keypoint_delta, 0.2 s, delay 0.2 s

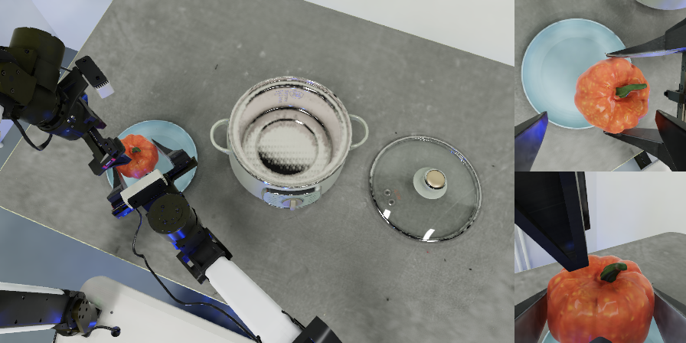R -220 651 257, -58 15 80, 81 -1 59, 77. L -247 601 264, 30 95 7, 62 -14 -77, 87. Camera 802, 0 94 33, 100 0 0

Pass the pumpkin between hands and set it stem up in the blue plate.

R490531526528537511496538482 L410489481506507575447485522
